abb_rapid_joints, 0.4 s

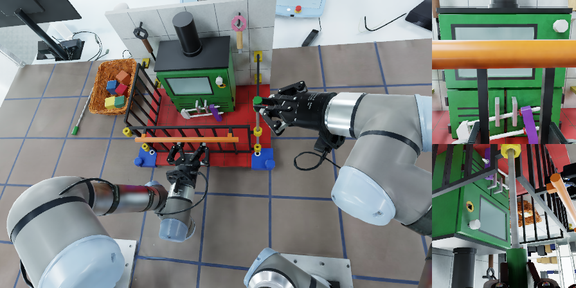R joints 61 -116 118 -94 -30 91, 458 -206 414, 44 75 -50, -87 50 -1, 20. L joints -131 -128 -128 67 127 -6, 463 17 201, 99 -4 -14, -4 -100 1, 63. Camera 160 -198 895, 37 18 -91, 7 -98 -16
T_ROB_R: MoveAbsJ [60.7,-115.6,117.8,-94.5,-29.8,90.8], vmax, fine, tool0;
T_ROB_R: g_MoveTo 19.8;
T_ROB_L: MoveAbsJ [-130.9,-128.4,-128.0,67.1,127.1,-5.6], vmax, fine, tool0;
T_ROB_L: g_MoveTo 62.6;

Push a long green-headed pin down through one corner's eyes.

T_ROB_R: MoveAbsJ [60.8,-115.2,121.3,-98.7,-29.8,91.2], vmax, fine, tool0;
T_ROB_R: g_MoveTo 0.0;
T_ROB_L: g_MoveTo 21.8;
